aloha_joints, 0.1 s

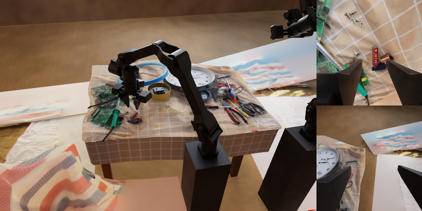R joints 0 69 75 -43 1 0, 353 -231 309, 80 -1 -60, -1 -100 1, 86. L joints 40 122 95 -64 0 80, 304 487 45, -3 -2 -100, -64 -77 3, 45. Camera -580 542 677, 80 -16 -58, -20 -98 0
[0.698, 2.138, 1.657, -1.124, -0.003, 1.397, 0.52, 0.000, 1.204, 1.309, -0.755, 0.013, 0.000, 1.00]

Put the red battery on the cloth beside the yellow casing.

[0.729, 2.122, 1.618, -1.100, -0.002, 1.383, 0.51, 0.000, 1.204, 1.309, -0.755, 0.013, 0.000, 1.00]
